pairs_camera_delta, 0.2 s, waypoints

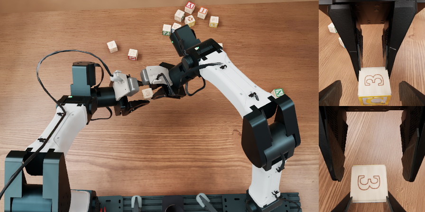R -17 -40 817, -68 42 60, -27 -90 33, 29. L -49 -38 806, 90 -11 42, 25 92 -31, 60. Camera 901, 0 -33 -95

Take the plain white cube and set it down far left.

R: position x=+0 y=+0 z=+0 grip=-11 | L: position x=-1 y=+7 z=+7 rotation rx=-1.6 ry=-1.3 rz=-1.1 grip=+1
